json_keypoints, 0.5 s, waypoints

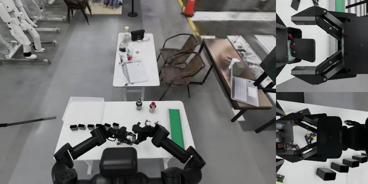R 388 -74 138, 6 61 -79, 99 -10 0, 75. L 390 -60 105, -9 -85 -52, -99 10 0, 55. Camera -62 -56 1307, 62 -4 -78, -3 -100 3
{"right": {"points": [380.8, -148.1, 232.7, 340.9, -69.6, 138.4, 435.5, -79.3, 138.2]}, "left": {"points": [400.3, 42.0, 167.7, 352.3, -56.2, 105.4, 427.3, -64.0, 105.6]}}

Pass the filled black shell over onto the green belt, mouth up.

{"right": {"points": [380.9, -146.8, 233.8, 360.8, -70.0, 139.7, 416.0, -75.4, 139.7]}, "left": {"points": [400.1, 42.1, 167.4, 372.6, -58.3, 105.3, 406.7, -61.9, 105.4]}}
